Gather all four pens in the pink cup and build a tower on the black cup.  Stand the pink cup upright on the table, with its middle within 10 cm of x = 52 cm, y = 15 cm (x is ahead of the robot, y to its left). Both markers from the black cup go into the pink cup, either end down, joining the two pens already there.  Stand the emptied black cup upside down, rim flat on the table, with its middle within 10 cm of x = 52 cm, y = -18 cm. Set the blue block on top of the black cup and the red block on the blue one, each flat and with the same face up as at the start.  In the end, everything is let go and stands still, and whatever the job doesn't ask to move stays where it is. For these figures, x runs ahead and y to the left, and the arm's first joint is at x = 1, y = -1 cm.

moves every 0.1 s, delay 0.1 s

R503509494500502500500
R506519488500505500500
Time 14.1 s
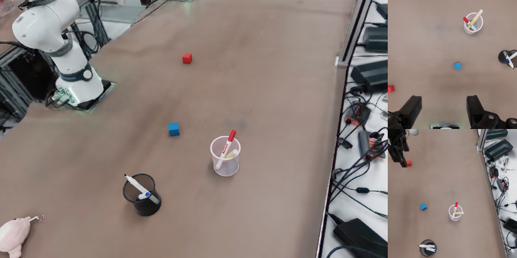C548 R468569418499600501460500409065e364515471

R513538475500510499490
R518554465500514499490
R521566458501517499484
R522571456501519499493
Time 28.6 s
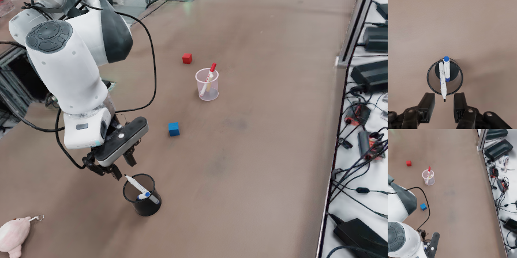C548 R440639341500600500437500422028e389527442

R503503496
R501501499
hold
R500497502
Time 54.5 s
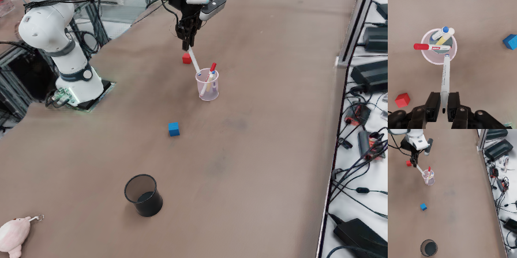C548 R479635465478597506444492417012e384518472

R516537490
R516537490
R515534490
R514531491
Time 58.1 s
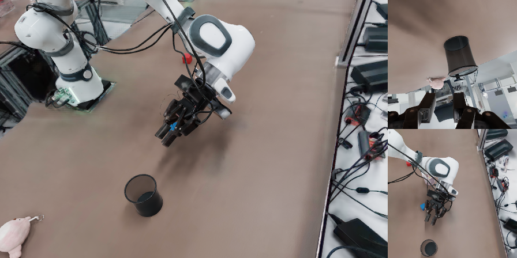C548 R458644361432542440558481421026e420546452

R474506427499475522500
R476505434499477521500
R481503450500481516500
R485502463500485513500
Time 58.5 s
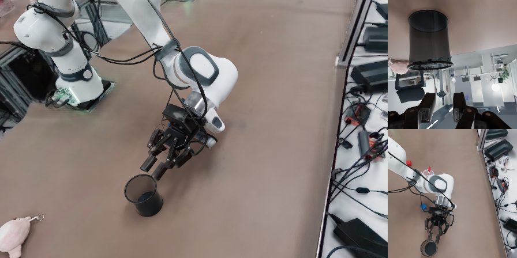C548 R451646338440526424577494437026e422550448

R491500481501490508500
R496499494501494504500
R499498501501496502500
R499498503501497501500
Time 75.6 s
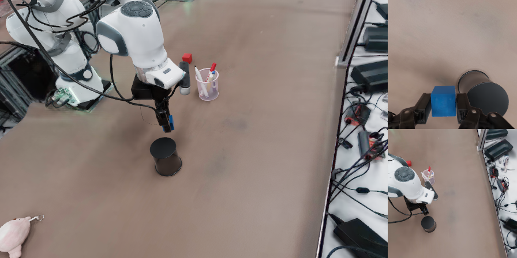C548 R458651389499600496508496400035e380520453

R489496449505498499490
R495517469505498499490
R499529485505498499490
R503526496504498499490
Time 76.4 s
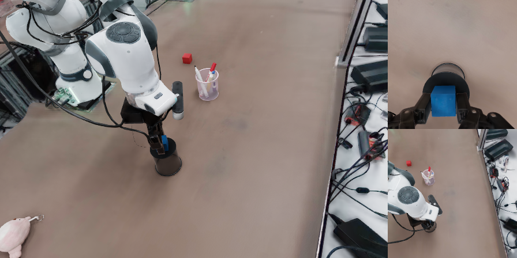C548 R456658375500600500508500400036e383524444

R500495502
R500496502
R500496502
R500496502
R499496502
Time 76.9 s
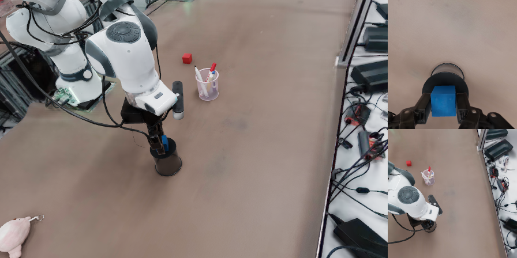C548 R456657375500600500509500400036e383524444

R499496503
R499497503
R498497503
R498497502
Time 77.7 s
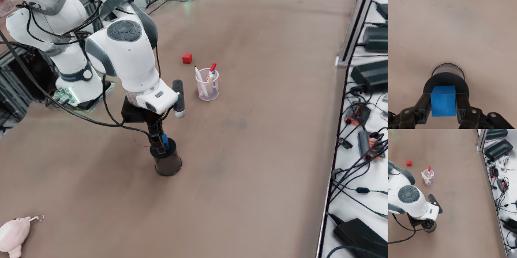C548 R456657375499600500510500401035e382524444

hold
hold
R500501502
R500501502
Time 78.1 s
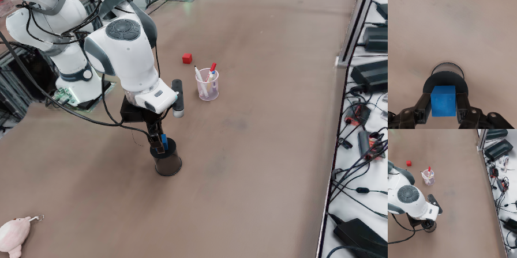C548 R456657375499600500510500400035e382524444

R500501502
R500501502
R500501502
R500501502
R500501502
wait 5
R501503499
R501506498
R501507498
R502506497
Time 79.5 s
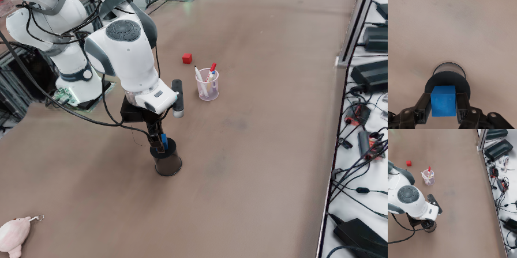C548 R455657376499600501510501400035e382524444

R503505496500500499517
R503505496499500499517
R503504495499500499517
R503504495499500499513
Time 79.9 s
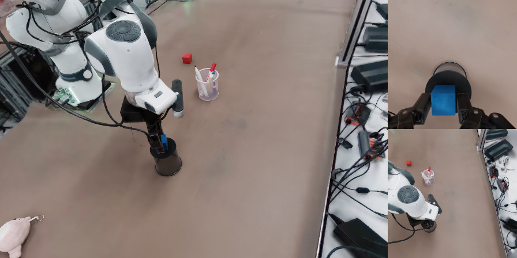C548 R456657376499600501510501400049e382524444

R502496497
R500487498
R500473502
R500460506
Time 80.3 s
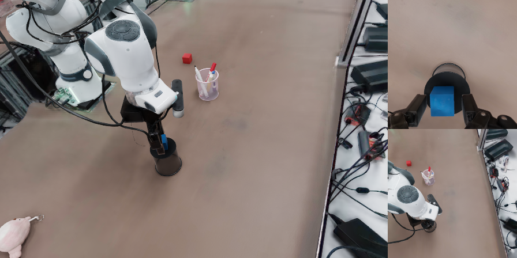C548 R456656375500600500510500400052e382523446

R502463530500502501500
R504472553501504501500
R506487576501506501500
R504498589500508502500
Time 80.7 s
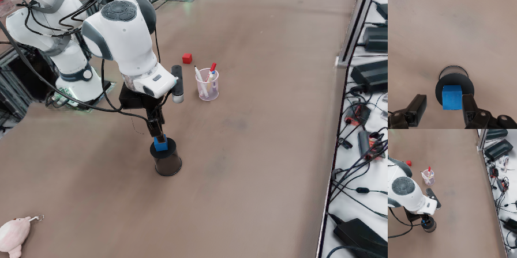C548 R459648385502600501508501400052e379520453

R501504593499509502500
R501505591498510501500
R501505588498510500500
R502504585498510500500
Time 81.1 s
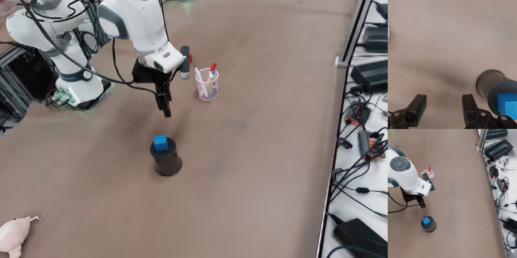C548 R461651413500600502501502400052e377517464

R503504584498510500500
R504505583498510500500
R505506583498510500500
R506507583498510500500
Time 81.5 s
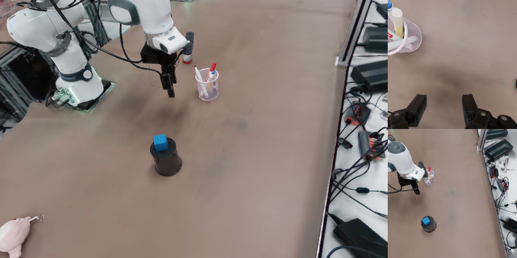C548 R463654439499600502493502400052e374516473

R507507583498509499500
R507507583498509499500
R508508582498509499500
R508509582498510499500
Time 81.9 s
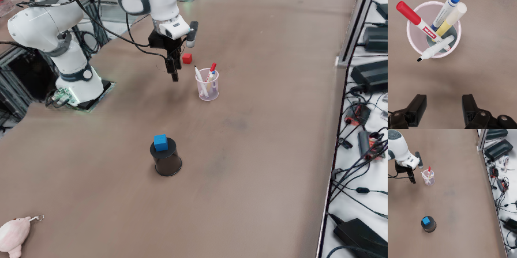C548 R465658464499600502486501401052e373516479

R509510583498510499500
R510513584499509499500
R512516584500508500500
R514519584500508500500
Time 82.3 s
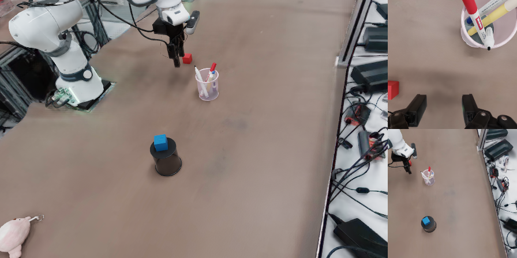C548 R465661489500600499477499403052e375517481

R517518579501507500500
R519517576502507500500
R518514563503505501500
R517512551503505501500
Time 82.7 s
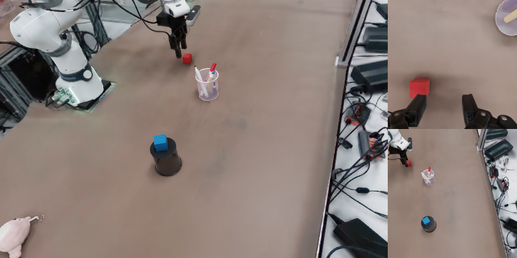C548 R467666510501600498471499404052e383518478

R515508532502503501500
R513505517
R511502507
R510500503
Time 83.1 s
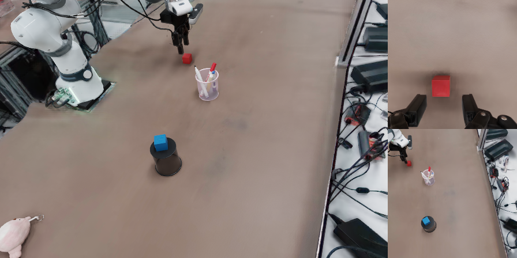C548 R468668517499600502469501405052e390520475

R509499503
R507500504
R504501503
R501501501
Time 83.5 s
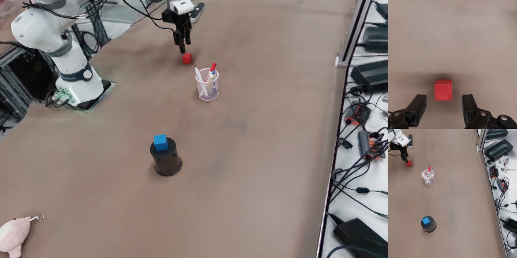C548 R470667518501600501468501405052e391521475

hold
hold
hold
hold
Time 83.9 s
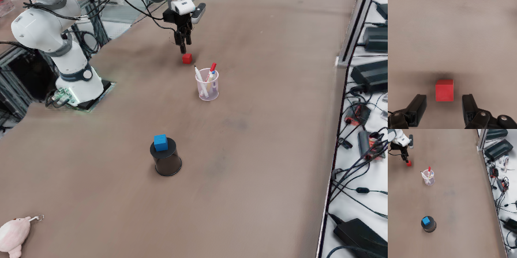C548 R470668518500600501468500405052e393521474

hold
R498507502
R496514505
R496524506
R497530507
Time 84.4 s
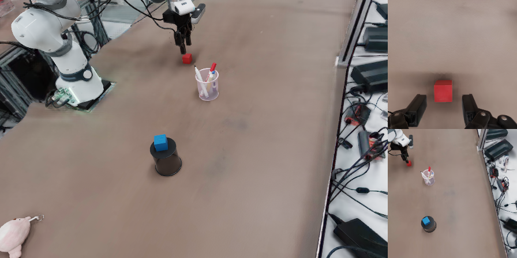C548 R470670518500600498469498405052e395522474

R500533508
R501533507503500500500
R502528507503500500500
R503524507503500499500
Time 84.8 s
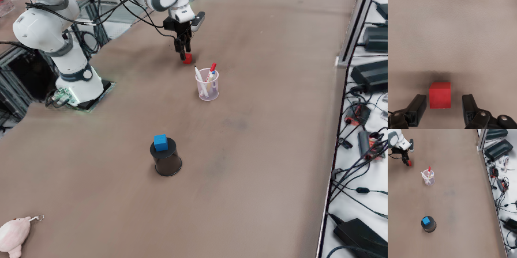C548 R469679518499600498469497405052e401526473

R503515507503500499500
R503507507503500498500
R503502507
R503499506
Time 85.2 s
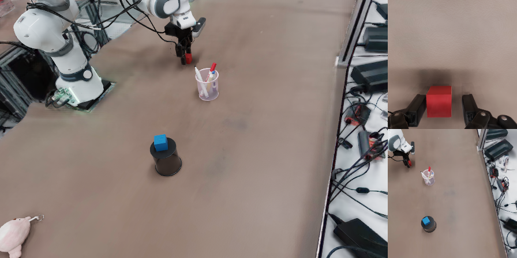C548 R469683518498600499469498405052e405528472

R503499505
R503499505
R501499503501500499460
R500499502501500499460
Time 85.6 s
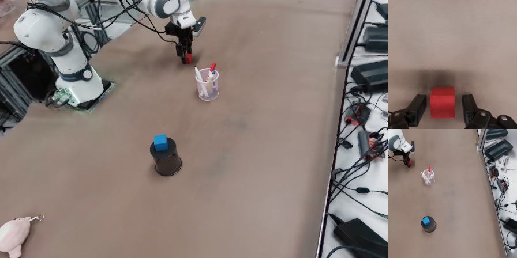C548 R470683519500600500469500405052e405528472

R499499500500500500460
R499500500500500500461
R498500499500500500465
R498500499500500500465
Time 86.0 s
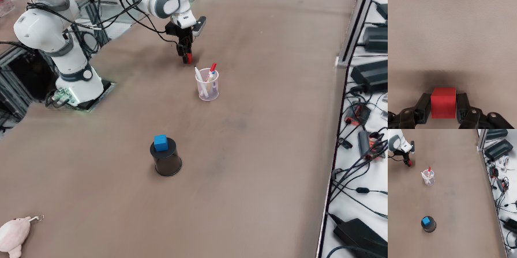C548 R470682520500600500469500405036e405528472

R498489495500500500465
R497479492
R495471468500498500490
R491465443500495501490
R486463418498493501490
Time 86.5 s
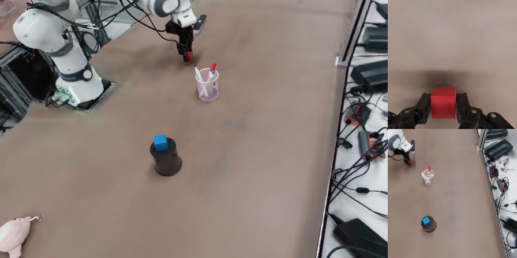C548 R471678517500600503470503405036e401526471

R481464404497492500490
R478466401496492500490
R476467403496492500490
R476468407496492501490
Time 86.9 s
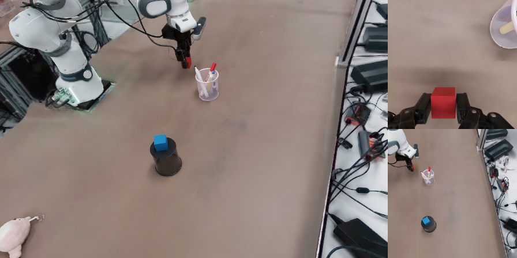C548 R470670489501600503477503403035e387520471

R477468410497492501490
R479469411497492501490
R481470412499492501490
R481472414500492501490
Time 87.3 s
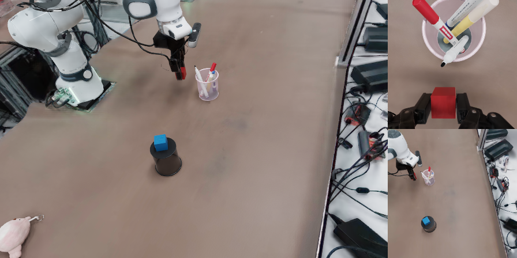C548 R466662460501600499484499401035e377517475

R482473416501491501490
R485472418502491501490
R488471419502491501490
R490472418502491501490
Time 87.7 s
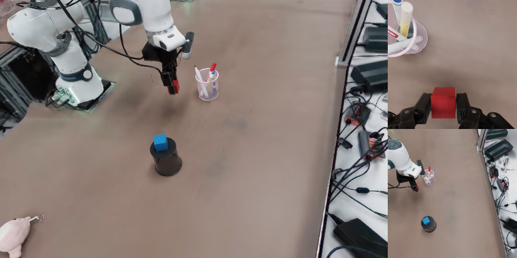C548 R461656433501600498491499400035e374516473

R491473416502491501490
R491475415502490502490
R493479414502490502490
R494483414503490502490
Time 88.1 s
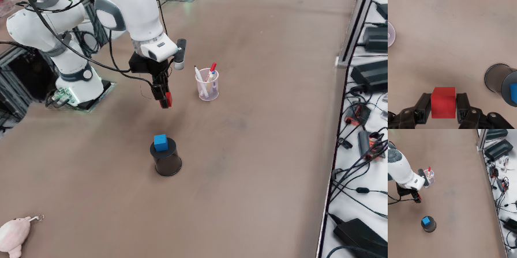C548 R458647407502600497498497400035e374516467

R496486414504490502490
R497490422504490502490
R499493431504491502490
R501503452503493502490
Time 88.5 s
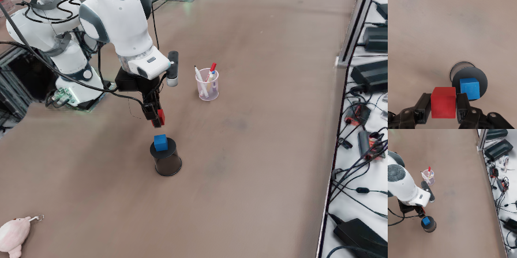C548 R455643383502600498505497400035e376518458

R502511471503494502490
R503515487503495502490
R503515495503496502490
R503509497502496501490
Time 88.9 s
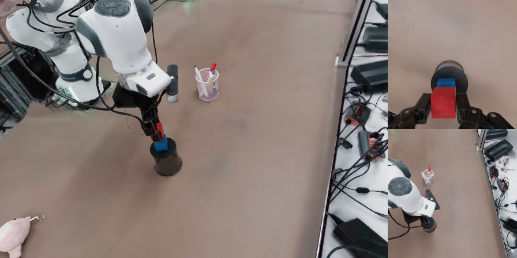C548 R455647377500600499507499400035e379521451

R503503497501497500490
R503500496501497500490
R503498496501497500490
R503498496501497500490
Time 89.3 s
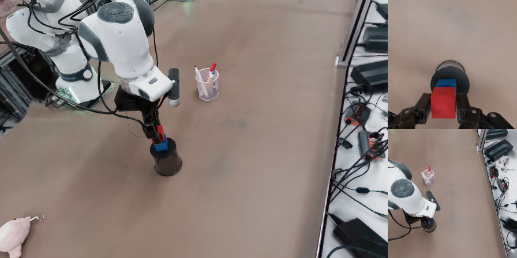C548 R455648377500600500507500400035e380521450

R503499496501497500490
R502499497
R501500498
hold
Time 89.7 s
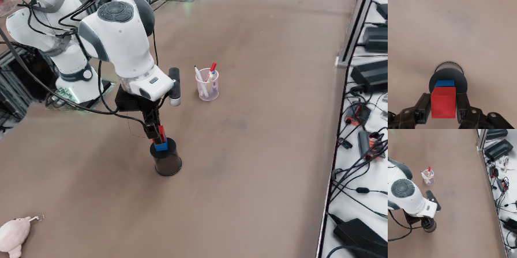C548 R456648375500600499509499400035e380521449

hold
hold
R500499502
R500499503
